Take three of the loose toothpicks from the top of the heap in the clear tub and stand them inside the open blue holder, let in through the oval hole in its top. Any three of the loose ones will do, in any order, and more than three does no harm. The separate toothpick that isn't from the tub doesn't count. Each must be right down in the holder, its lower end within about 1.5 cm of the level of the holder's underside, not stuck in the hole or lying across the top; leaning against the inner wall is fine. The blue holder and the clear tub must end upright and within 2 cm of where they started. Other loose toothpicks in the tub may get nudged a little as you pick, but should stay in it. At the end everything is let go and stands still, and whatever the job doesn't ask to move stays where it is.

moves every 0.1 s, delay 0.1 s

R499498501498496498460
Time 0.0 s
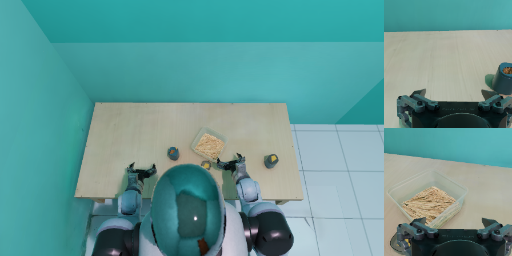C563 R546814369481561577597501524104e578757223 L437813358501560580600503497104e442757208

R497496501497493496460
R495490506495487494460e545498526
R491490505492482492460e575489543
R493487510493480490460
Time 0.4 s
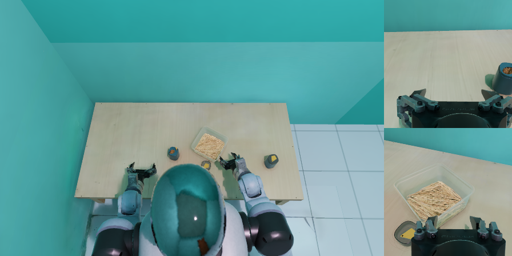C563 R545812369474569567592497540051e595751236 L437813358501560580600503497104e442757208

R489491508492479490460e619432603
R490495508492478488473
R490496511492479488486
R487498511492480490500e525437595
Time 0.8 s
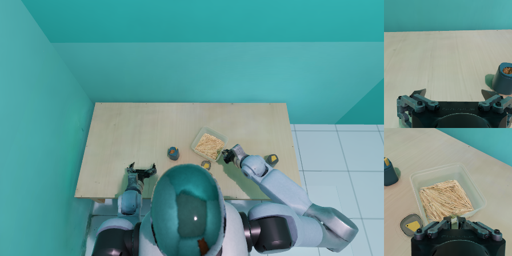C563 R538810371466581548575493566008e627729273 L437813358501560580600503497104e442757208

R491498516493480489500
R490500515492479489500e494440585
R491499517492479488500e483440582
R492499518491478488500e473443578
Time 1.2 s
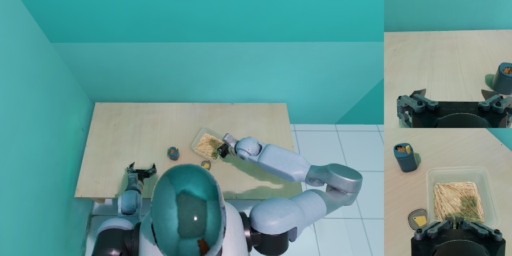C563 R532810374466590528553493585007e627708306 L437813358501560580600503497104e442757208

R493498520492479488500e465450569
R495498522493481488500
R493501517493481489500
R492502516493481490500
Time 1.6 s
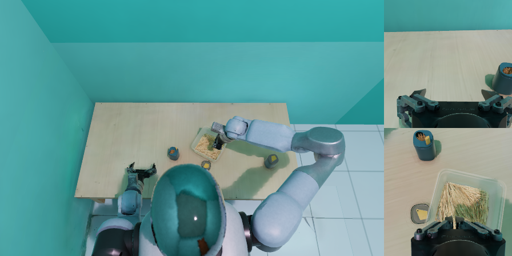C563 R527810379475597507523499597007e611691330 L437813358501560580600503497104e442757208

R492503515492481490500e446471543
R494504515492481490500e440472540
R497504516493481489500
R497512515494485490500
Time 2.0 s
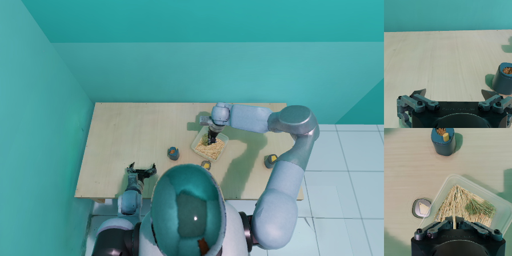C563 R522812382489599490494510599007e589685344 L437813358501560580600503497104e442757208

R494518514495487492500
R496527511497492495500
R497533509498497497500
R501532504
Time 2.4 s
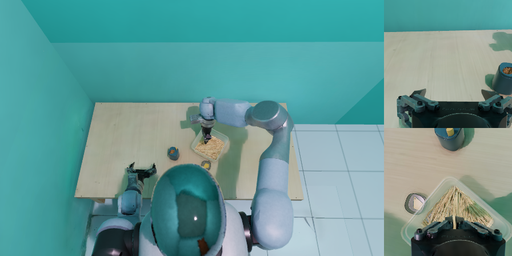C563 R519821386498599484482516597007e573689350 L437813358501560580600503497104e442757208

R501526502
R503517502
R501510501
R501504501
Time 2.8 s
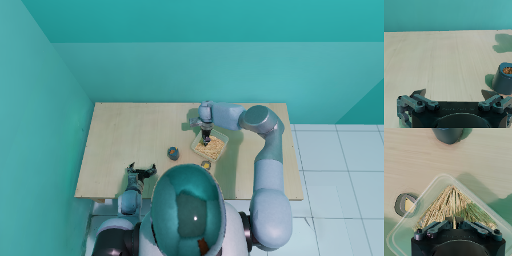C563 R519828386499599483483516597007e569695350 L437813358501560580600503497104e442757208

hold
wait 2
R502503498
R503505496
R503505496
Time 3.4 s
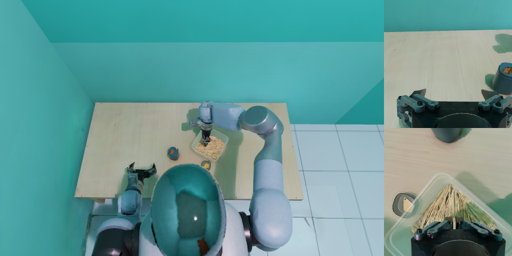C563 R519829386499599483483516597007e569696350 L437813358501560580600503497104e442757208

R502505498
R500505499
R500505500
R500505500
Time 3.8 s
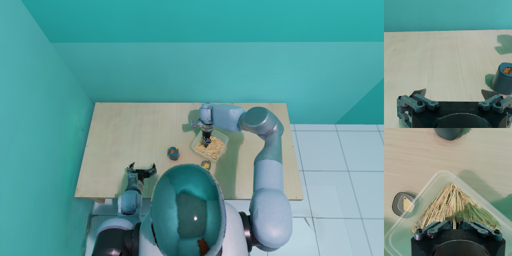C563 R520831385499599483483516597007e569697350 L437813358501560580600503497104e442757208

R501505500
R500500500
R500500500
hold
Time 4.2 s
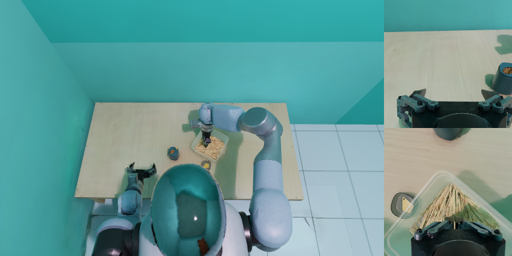C563 R519831386499599483483516597005e568697350 L437813358501560580600503497104e442757208

hold
R501502499500500500495
R501503498500500500495
R501503497500500500505
R502504496500500500506
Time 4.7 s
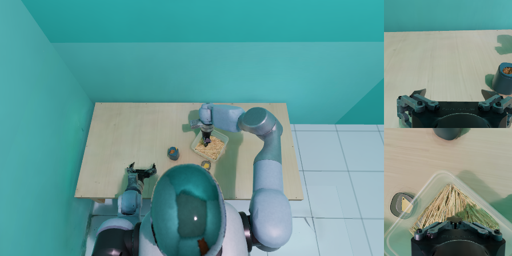C563 R519832386499599484483516597001e568697350 L437813358501560580600503497104e442757208

R502504496500500500496
R502503496
R502503496
R502503496
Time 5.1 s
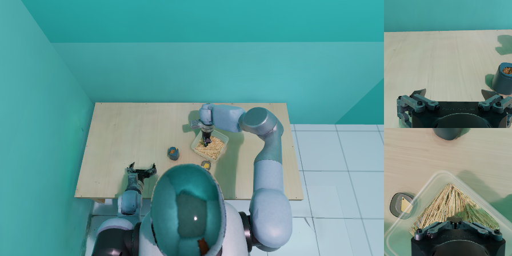C563 R519832386498599484483515597000e569697350 L437813358501560580600503497104e442757208

R501492498
R500481500499500500508
R499475502
R499475503
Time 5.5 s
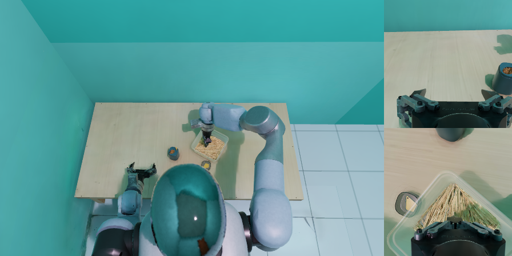C563 R520826386499599484483516597001e570694350 L437813358501560580600503497104e442757208

R498485500
R498494500
R499499499
hold
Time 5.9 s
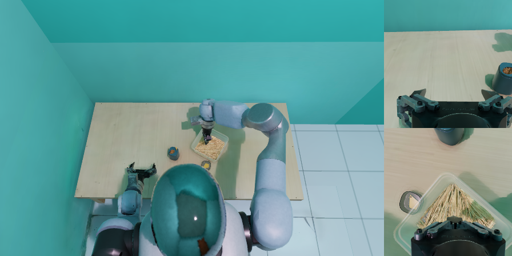C563 R520823386498599483483516597001e572690350 L437813358501560580600503497104e442757208

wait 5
R500495500
R500491500
R499482501501501503500
R498476501502503505500
R497474501503505509500
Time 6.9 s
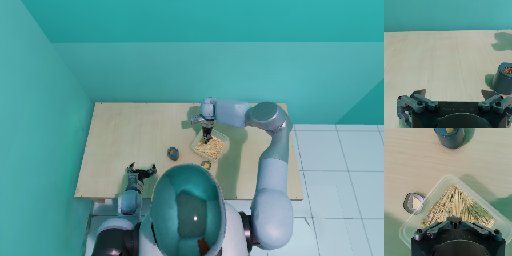C563 R520817386495599485485514598001e578687349 L437813358501560580600503497104e442757208

R492475499504506513500
R489479497504506515500
R483482495504506515500
R478484494504507515500
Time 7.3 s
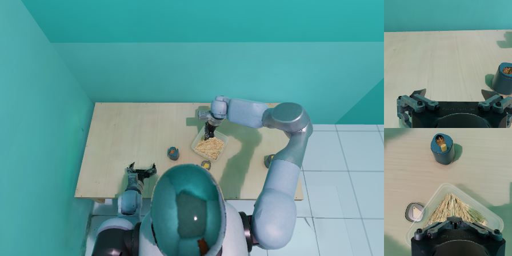C563 R516808386474596492492506600001e592684343 L437813358501560580600503497104e442757208

R475486492504507516500
R474487491504506516500
R474488492504506515500e521509485
R474489493504507515500e519511486
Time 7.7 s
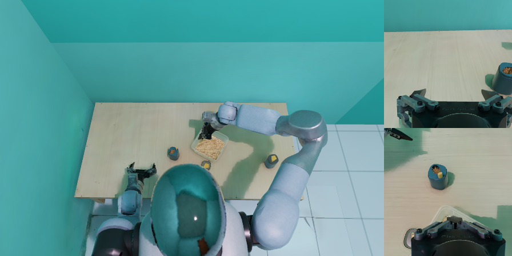C563 R506802385452588502503500600001e604688337 L437813358501560580600503497104e442757208

R474489492504507516500
R474491491503507516500
R473492492503507516500
R473493492504507516500
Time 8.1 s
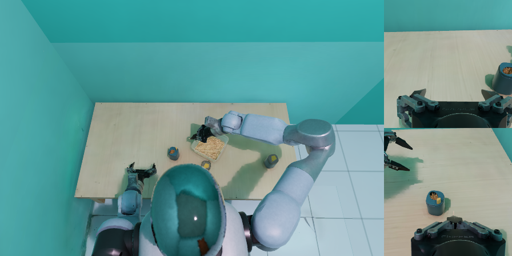C563 R495797383434574512514496599001e610694332 L437813358501560580600503497104e442757208

R474495492504508515500
R473497491504508516500
R472497492504507516500e502531488
R475501492503507516500e499534489
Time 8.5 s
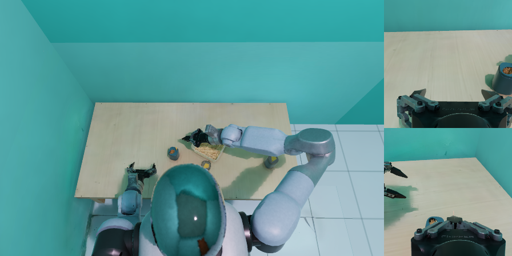C563 R484794381421556525527495596001e612703328 L437813358501560580600503497104e442757208

R474500493504508516500
R474504492504508515500
R472504492504508516500
R476509493503507515500
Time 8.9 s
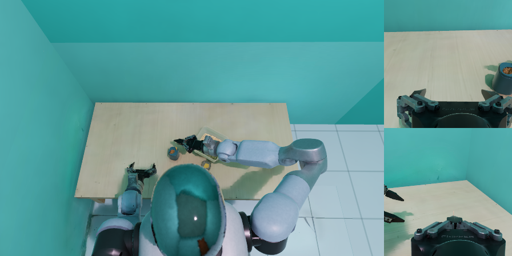C563 R473793379414533538539497592001e609716325 L437813358501560580600503497104e442757208

R480514493503506513500
R488517496502505509500
R493520495501503505500e488527489
R499515498501502502500e494519490
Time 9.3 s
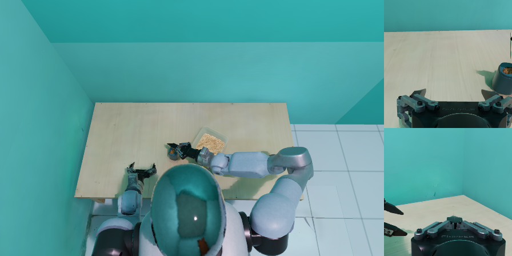C563 R467798376413520544545500589001e603727323 L437813358501560580600503497104e442757208

R501511499
R500504500
hold
hold
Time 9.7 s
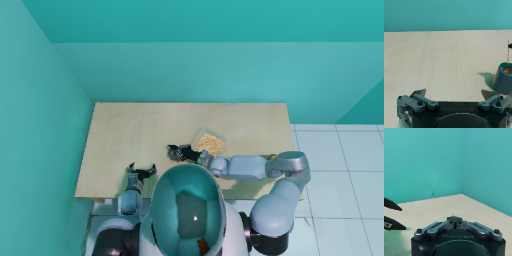C563 R468801376413519545546500589001e602731320 L437813358501560580600503497104e442757208

hold
R500503498
R501506497501500501500
R503513496502500500500
R505518495
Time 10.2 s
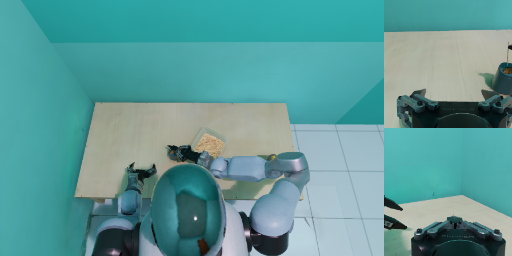C563 R468803375413517546546499589001e601733319 L437813358501560580600503497104e442757208

R506523495e497515488
R506524495e496517486
R506522497
R505519498
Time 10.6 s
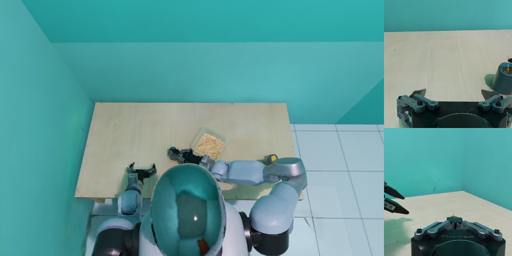C563 R470811373413518545546499589001e600738316 L437813358501560580600503497104e442757208

R503513499
R503509499e499509490
R501504499500499500514e500507491
R502503500500500500508
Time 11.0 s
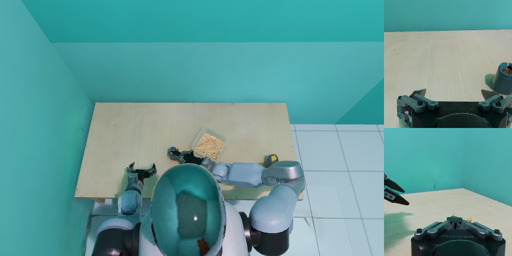C563 R471815373412518545545499589004e599740314 L437813358501560580600503497104e442757208

R502501501
hold
hold
hold
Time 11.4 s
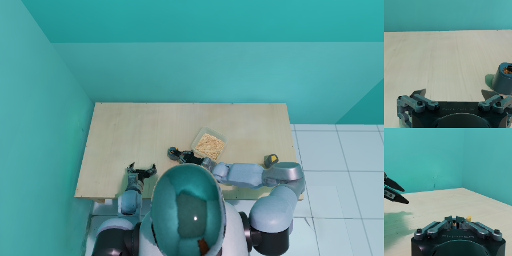C563 R471815373413518545546499589008e600739314 L437813358501560580600503497104e442757208

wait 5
R501497500499499497500
R503494500498497494500
R508487502498494489500
R511484502497492485500
R516482504496490483500
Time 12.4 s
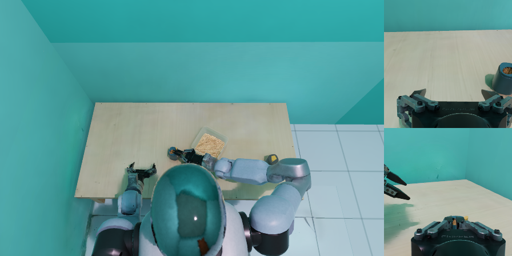C563 R475813374414534538539495592008e605732316 L437813358501560580600503497104e442757208

R518484503495489481500
R525489505496490480500e515467509
R526492505496490481500e510471508
R529496506496490481500
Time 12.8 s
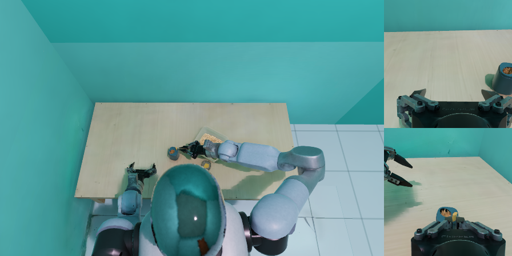C563 R485810374423560522522493597008e611717322 L437813358501560580600503497104e442757208

R530496508496490480500
R531499507496490479500
R530499508496490480500
R530499508496490480500
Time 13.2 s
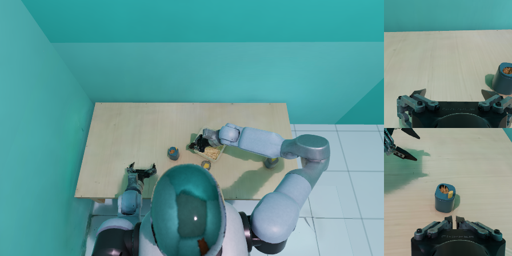C563 R498810376442581507505494600008e610706329 L437813358501560580600503497104e442757208

R532500509496490479500
R531500508496490479500
R531500509496490479500
R531502508495490479500
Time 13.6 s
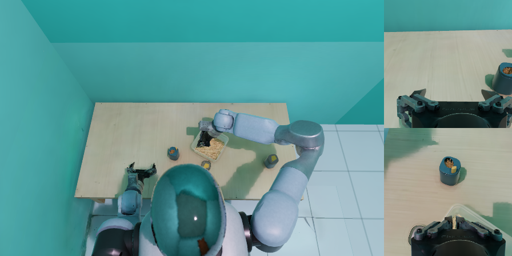C563 R511811378469595495489501599008e601697338 L437813358501560580600503497104e442757208

R529504509496491479500
R527511509497492482500
R524518507497493484500
R520526505498496489500
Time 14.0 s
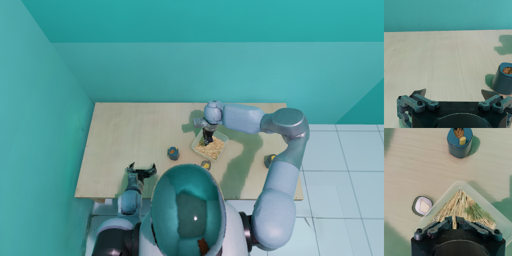C563 R521815381496599488477511597008e588693345 L437813358501560580600503497104e442757208

R514530504499498494500
R511530501
R505526500
R501516501
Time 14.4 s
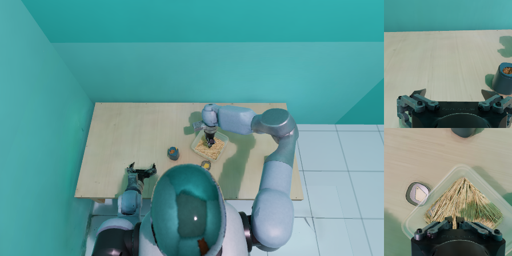C563 R524826382501599487476512596008e582696347 L437813358501560580600503497104e442757208

R501509501e493500503
R501503501e495496503
R502500502
hold
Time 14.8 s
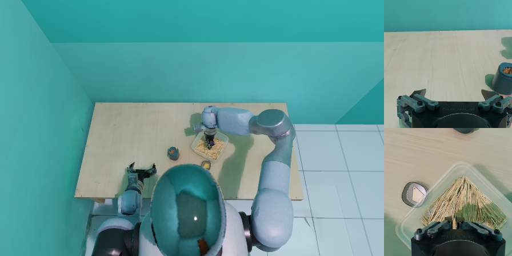C563 R525828382501599487476513596008e580698347 L437813358501560580600503497104e442757208

hold
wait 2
R500503500
R500506500
R500505499
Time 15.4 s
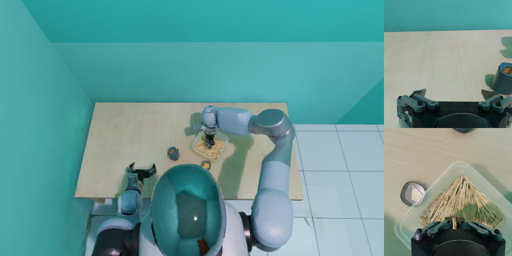C563 R524829382501599488476512596008e579698347 L437813358501560580600503497104e442757208

R500505499
R500505499
R500506499
R501506499
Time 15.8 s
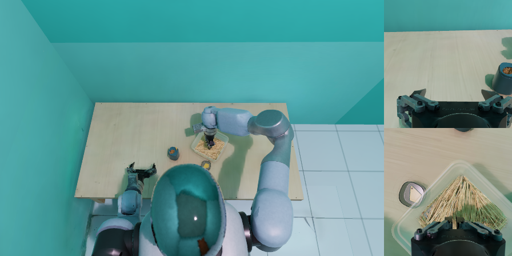C563 R524830382501599487476512596008e579699347 L437813358501560580600503497104e442757208

R501506500e495499502
R502507499e495498502
R500500500
R500500500
